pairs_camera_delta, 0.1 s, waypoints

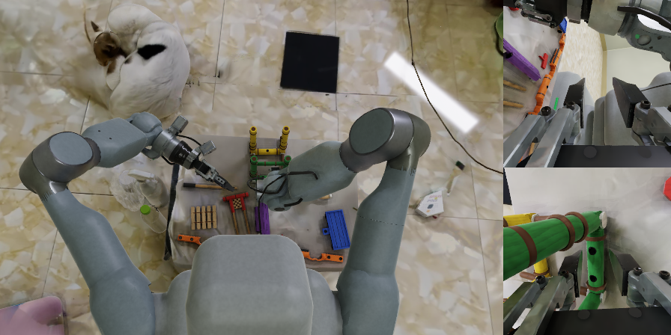R 72 38 1327, 0 -7 100, 1 100 7, 31. L -59 59 1149, 82 57 1, 9 -11 -99, 29. Camera 1285, 0 -35 -94

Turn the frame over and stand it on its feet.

R: position x=+0 y=+0 z=+7 rotation rx=-0.4 ry=-0.4 rz=+0.3 grip=+1 | L: position x=+0 y=+0 z=+0 rotation rx=+0.1 ry=+0.0 rz=+0.4 grip=+1
